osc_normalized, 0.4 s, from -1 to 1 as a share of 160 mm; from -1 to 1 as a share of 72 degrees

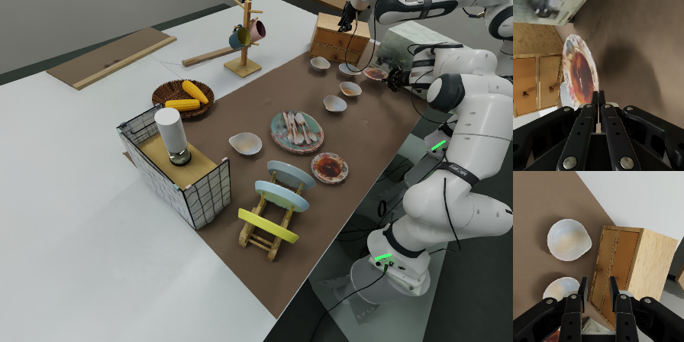R 733 -260 259, 38 -41 -83, 57 -61 56, 30. L 430 -369 77, 72 -36 -59, -53 26 -81, 4. Camera 263 988 723, 31 -50 -81, -74 -66 11

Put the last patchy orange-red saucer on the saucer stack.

[0.000, 0.000, 0.000, 0.000, 0.000, 0.000, 0.33, -0.120, 0.628, 0.040, -0.010, -0.033, 0.159, 0.99]
